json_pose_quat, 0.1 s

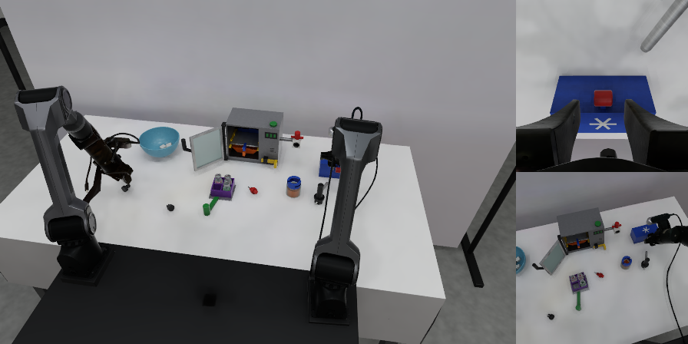R 498 -328 89, 47 2 -88, -3 100 0, 41. L 347 380 59, 28 -13 -95, 24 97 -6, 36. Camera -498 -229 888, 75 13 -65, 18 -98 0
{"right": {"position": [0.498, -0.328, 0.089], "rotation": [0.242, -0.014, 0.970, 0.005], "gripper": 0.041}, "left": {"position": [0.347, 0.380, 0.059], "rotation": [0.148, 0.116, 0.981, -0.048], "gripper": 0.036}}

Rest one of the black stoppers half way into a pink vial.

{"right": {"gripper": 0.042}, "left": {"position": [0.339, 0.385, 0.061], "rotation": [0.165, 0.135, 0.976, -0.035]}}
